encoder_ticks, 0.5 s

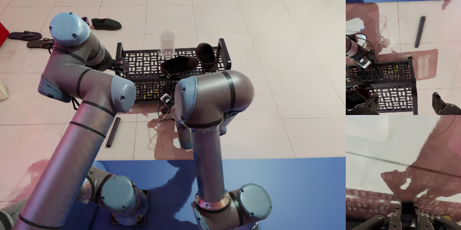R joints 108 -52 130 -213 -89 -1, 533 87 23, 67 24 -70, -34 94 0, 22. L joints 72 -126 112 -103 -81 -16, 376 291 435, 48 0 -88, -2 100 -1, 88. Camera -177 37 985, 56 3 -83, 5 -100 0
3274,1451,3525,-370,1041,2038,22,2868,614,3324,876,1121,1865,88

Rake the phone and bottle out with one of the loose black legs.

3301,1452,3523,-366,949,2129,0,2868,614,3324,876,1121,1865,88
